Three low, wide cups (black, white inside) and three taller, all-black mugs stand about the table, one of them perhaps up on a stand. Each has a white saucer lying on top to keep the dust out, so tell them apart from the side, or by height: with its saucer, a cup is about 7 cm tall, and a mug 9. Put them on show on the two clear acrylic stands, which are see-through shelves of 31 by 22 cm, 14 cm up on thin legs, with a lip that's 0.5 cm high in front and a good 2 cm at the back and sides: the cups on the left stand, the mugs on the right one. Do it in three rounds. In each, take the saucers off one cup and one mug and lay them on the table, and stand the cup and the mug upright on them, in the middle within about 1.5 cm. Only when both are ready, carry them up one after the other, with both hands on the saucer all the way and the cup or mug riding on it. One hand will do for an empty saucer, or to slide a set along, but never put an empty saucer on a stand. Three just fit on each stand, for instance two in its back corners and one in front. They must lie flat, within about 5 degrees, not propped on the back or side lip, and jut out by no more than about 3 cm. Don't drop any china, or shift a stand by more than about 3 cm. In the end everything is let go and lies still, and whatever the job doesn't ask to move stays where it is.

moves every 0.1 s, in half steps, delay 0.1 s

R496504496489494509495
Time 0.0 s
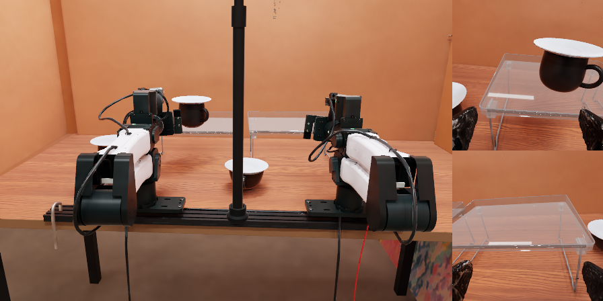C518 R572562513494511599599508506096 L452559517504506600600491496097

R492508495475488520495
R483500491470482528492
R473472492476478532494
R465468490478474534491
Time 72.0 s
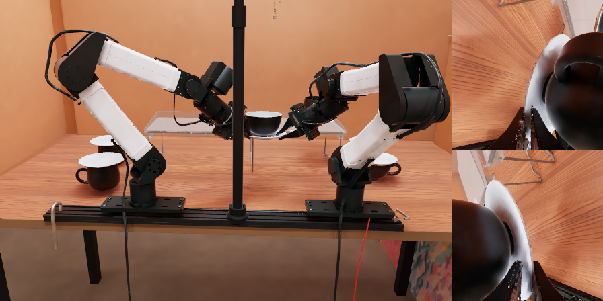C518 R535567499429558540549581468008 L516566497563562547549422538008

R437428552520494499493 L435418547518490497494
R436436555518494499493 L435422551518490497494
R436438559518496501493 L435422553520492497494
R436444561518494501493 L436426555520492497494
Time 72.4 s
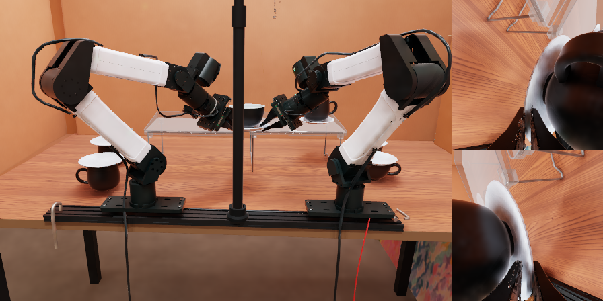C518 R524563505428559536551580470008 L504562503560563550546422542008

R436446561516494501493 L436426555520494497494
R436448561516494501493 L434428557522494496494
R434448563518492503493 L434428557522494498494
R434452565516492503494 L434430559524494500494
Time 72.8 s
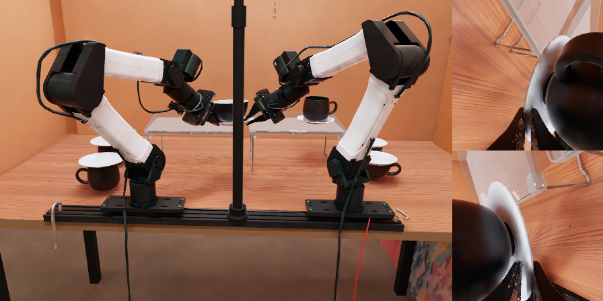C518 R513561513427560534553580472008 L493560510558563552543422546008

R436456565516492503494 L436432563524496500494
R438460566516492503494 L436436565524498502494
R438462566514492503494 L438436564524498502494
R438464566514492503494 L438436564524498504494
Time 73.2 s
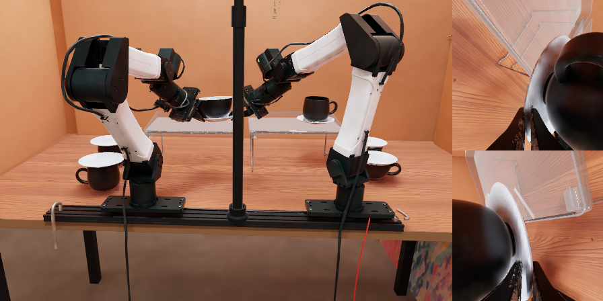C518 R502560523426559532554580474007 L482559518556562555539422548008

R436464567514492503494 L436436567524498504494
R437468569514492503494 L437438569524498506494
R439470570514492503494 L439440570524498506494
R439474570514492503494 L439442572527498508494
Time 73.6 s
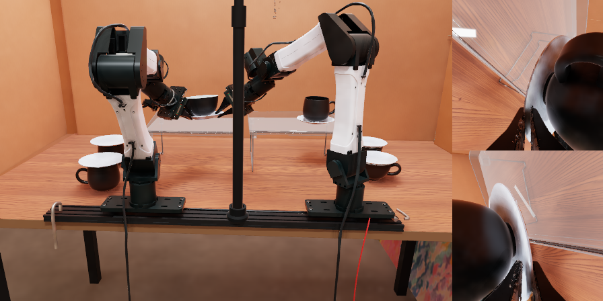C518 R491560532425560530554580476007 L472560527555562557536422551008

R439474572514490503494 L439444574527498508494
R441476574514490503495 L439446576527500510494
R441478574514490503495 L439448576527500510494
R443484572514490505495 L443452576527500510494
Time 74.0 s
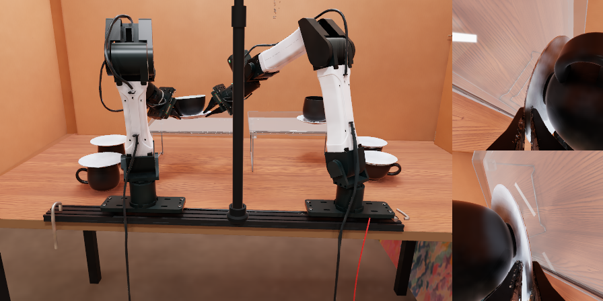C518 R481562542424560527555580478007 L462562536552562559533422553008

R445488572514488505495 L443456576527500510494
R447494572514488503495 L447462578527500510494
R449500572514488503495 L447466578527500510494
R460506561512488505495 L459472567525502512494
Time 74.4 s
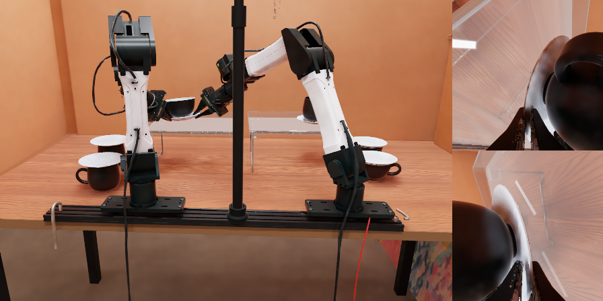C518 R472566552423559525556581480007 L453566545550561562530421554008

R469512550512490505495 L470478556525502512494
R482514531512490503495 L483480543525504510494
R489520521512492503495 L490484531521506511494
R495526508508492501495 L495492518517506509494
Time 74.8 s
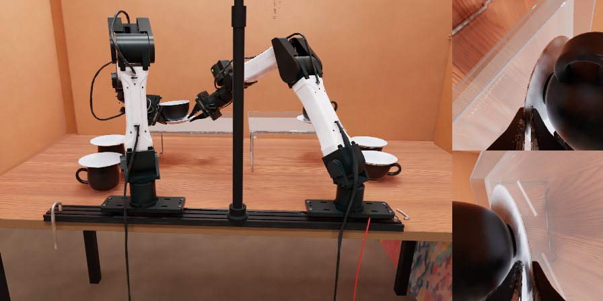C518 R467570559422558526555582483006 L449570551548560565531420551008

R498536504504492500495 L499502512515506507494
R502534500502492500495 L501500508513506507494
R504532496492492497495 L502498504500506504494
R504532494483490493495 L502498502490506501494
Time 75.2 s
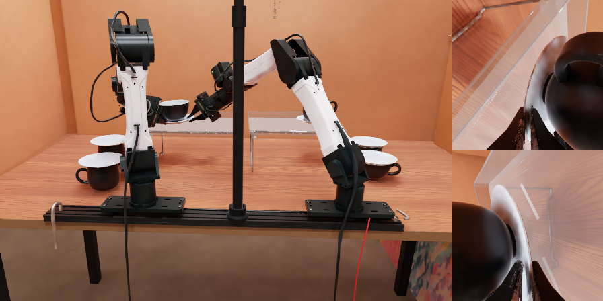C518 R466571561422555528554583486006 L448571553547557567532418547008

R500528494486490495495 L502496504492506501494
R500530494490490497495 L500496506498504502494
R500532494492490499508 L502498504500504504507
R500532494492490499500 L502500504500504504500
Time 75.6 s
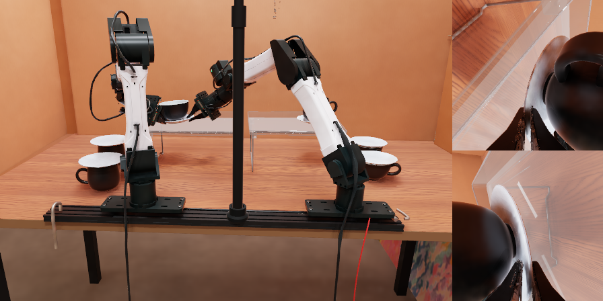C518 R466570561423558526555582483006 L448570553548558565531419550008

R500532494492490499500 L502500504500504504500
R500530494494490498500
R500526494494492500500 L500498504
R494522500496494500500 L493496511
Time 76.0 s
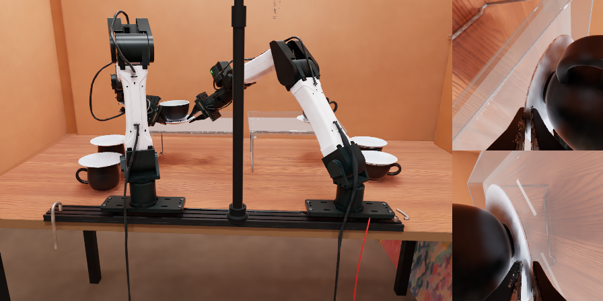C518 R467571561422558524556581483008 L448571553549559564532419550008

R490518505496496498500 L487494515
R489516509 L485494519
R489514511 L485494519
R487512511 L485492521
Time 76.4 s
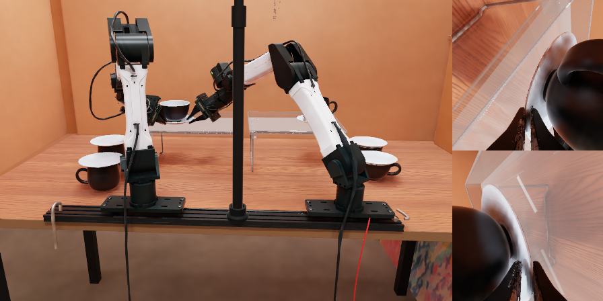C518 R466572562421558521555582483008 L448571554549560563534420549008

R485510511 L483492521
R488510507 L485492517
R490510503 L489492513
R494510498 L491492509
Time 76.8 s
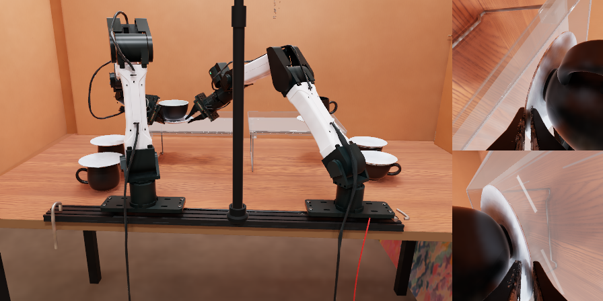C518 R465573564421558521556581483008 L446571556549560563534420549008

R494510498 L491492509
R494510496 L491494509
R494510496 L491492509
R496510496 L492494507
R496512496 L492494507
R496510496 L492494507
R496510496 L492494507
R496510496 L494494506
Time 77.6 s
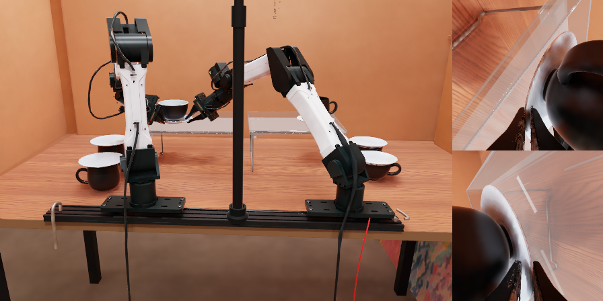C518 R464573565421558521556581484008 L446571557550560563533420549007

R496510496 L496492504
R498510496 L496494504
R498510496 L496494504
R498510496 L496494504
R498510496 L496494504
R498510496 L496494504
R498510496 L496494504
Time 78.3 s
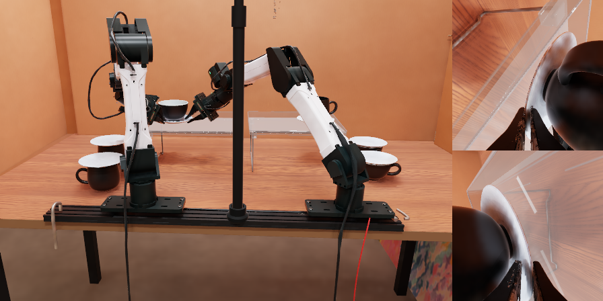C518 R464573565422558522556581484008 L446571557550560563533420550007

R498510496 L496494502
R498510496 L498494502
R498510494 L498494502
R498510496 L498494502
R498510494 L498494502
R500510496 L500496502
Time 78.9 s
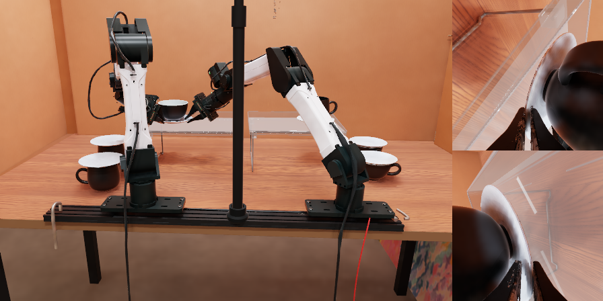C518 R464573565422558522556581483008 L446571557549560563533420550007

R500510496 L500496500
R500510494 L500496500
R500508494 L500496500
R500510494 L500496500
R500510496 L500496500
R500510496
R500508494
R500510494
R508504493498500498514 L498496498500500500514
R515500491498500498505 L496494496
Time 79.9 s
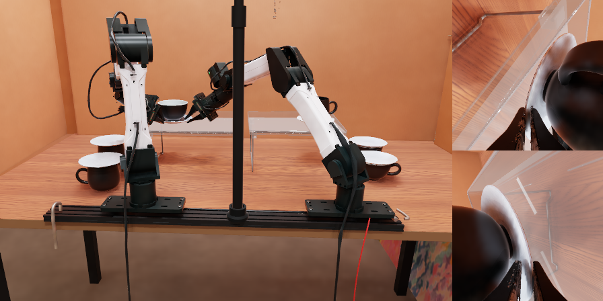C518 R464572565422558523556581484010 L445570557548560564533420550010

R537482483496500498505 L501496486
R561466478494500498500 L512504473496506496493
R557464480494500500500 L518504473496508496493
R559444484 L518498467496510496500
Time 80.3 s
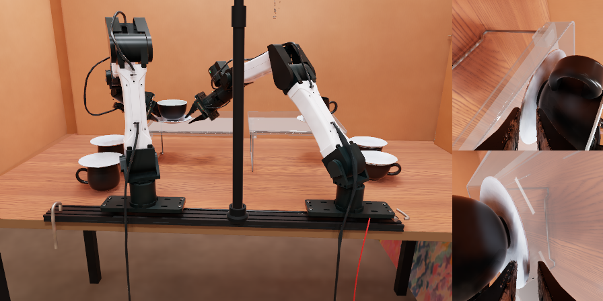C518 R466572562423560522558580484016 L441568559545559567532419550016

R569422487498502504500 L517492461496512496504
R571410489 L515490463498512496500
R578400491505508508500 L513476459500512496500
R581390488509512509500 L513466451498512494500
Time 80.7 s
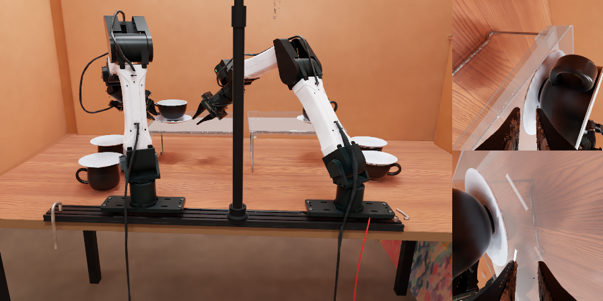C518 R474572558426565518562576479017 L438566556544561567532420551017

R591384482513516509506 L509454449500512494500
R593376482515516511506 L507450451504514496500
R591372482517516513505 L509462453504510496500
R587370482519514515500 L511476453504506496500
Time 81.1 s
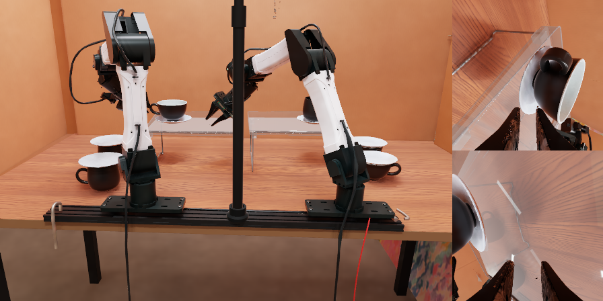C518 R487571553432571521565571471023 L434558550543561567531421552017

R559372490521508519500 L519492463502508494505
R557370486523506520500 L521500458499506492505
R563374480523506518500 L521510450495502490500
R576376475523508518500 L518512441495500490500
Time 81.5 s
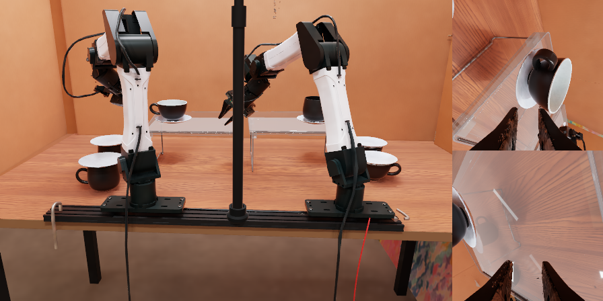C518 R498570550436573525565568467024 L430552547539559571531419550022

R581374476525508520500 L522520434493500488500
R582380474525508520505 L523534432491500487500
R580390470525506518505 L523540432491500487500
R578396469525504518500 L526542434491502487506
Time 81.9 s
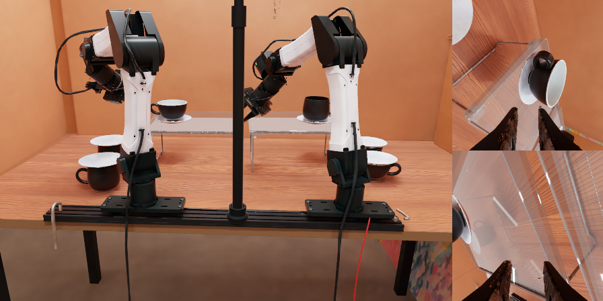C518 R511567545439573530564568464028 L427549540533558575528418550022

R576400467525502518500 L528542436493502486506
R574404467525502520500 L530544436493502486500
R570406467525502520500 L530546436493504484500
R568410465525500520505 L530546438495504484500
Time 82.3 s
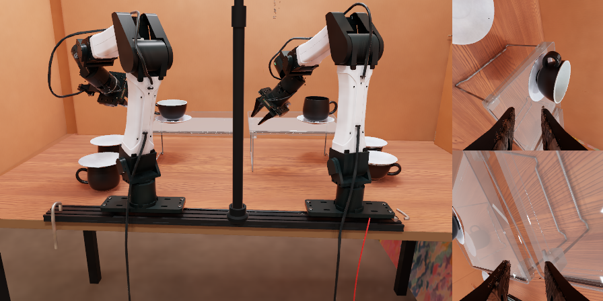C518 R525566540442574534563567460028 L424549532528558577525418552027

R568412465527500518505 L532546440495504486500
R568416465527498518500 L534546442497504486505
R566418465529498518500 L534546444497506486505
R564422468529498518500 L534548444497506484500
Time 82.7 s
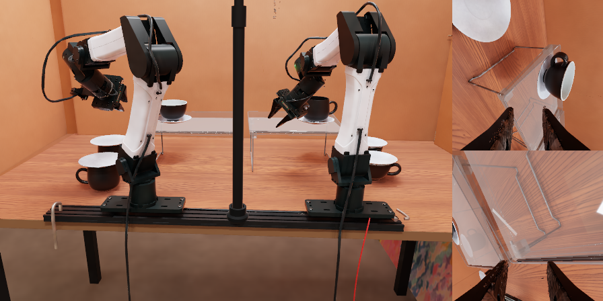C518 R539567535444574537561567457033 L421551524523557579522418553030

R562426468531498518500 L534548446497506484500
R560428470533496516500 L534546448499506486500
R560430470533496516500 L534546448501506486500
R560432472533496514506 L535546449501506486505
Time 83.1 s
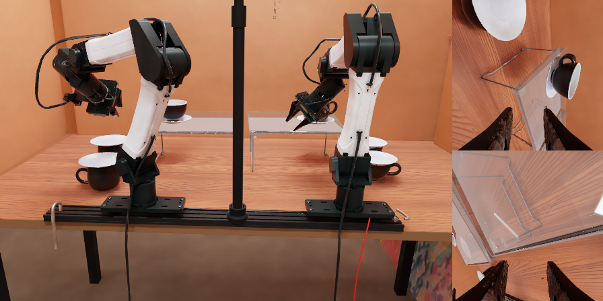C518 R552568529445574539558568454033 L419553516519558579518418555031

R560434474535496514506 L535546451503508488505
R560436476537494511500 L535544455503508488500
R561438478539494511500 L537542455505508488500
R561440482541494509500 L535540457507508489500
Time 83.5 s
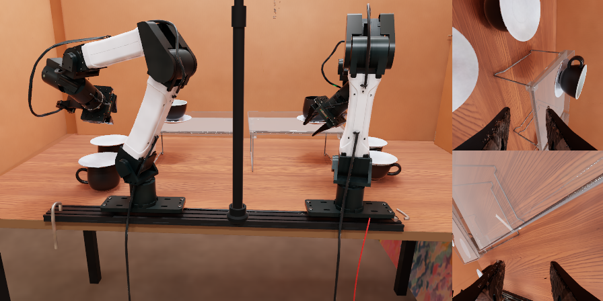C518 R565570523444573540554568451038 L418556507516558580514419556036

R561444486541496507500 L535540459507508489500
R561452488541496507500 L536538463509508491505
R566456491540496505500 L534538464509506489505
R570456495542498503506 L532540466509506487505
